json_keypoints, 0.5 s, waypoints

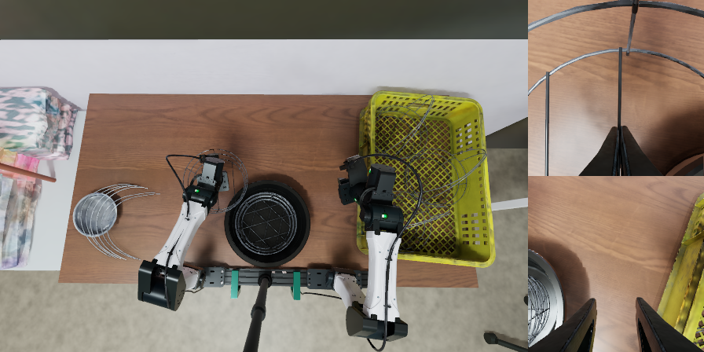R 329 -245 265, 55 18 -82, 32 -95 0, 32. L 363 185 130, 46 5 -89, 11 -99 0, 3. Camera 149 -1 1102, 22 1 -98, 2 -100 -1
{"right": {"points": [263.4, -266.9, 363.1, 320.6, -220.3, 264.9, 337.2, -270.0, 265.0]}, "left": {"points": [308.1, 179.1, 236.6, 364.6, 173.5, 130.3, 362.1, 195.9, 130.2]}}

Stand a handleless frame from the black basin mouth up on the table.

{"right": {"points": [263.4, -266.9, 363.1, 320.6, -220.5, 264.8, 337.1, -269.8, 264.9]}, "left": {"points": [431.6, 336.1, 188.2, 484.8, 339.0, 80.3, 480.1, 358.4, 80.3]}}
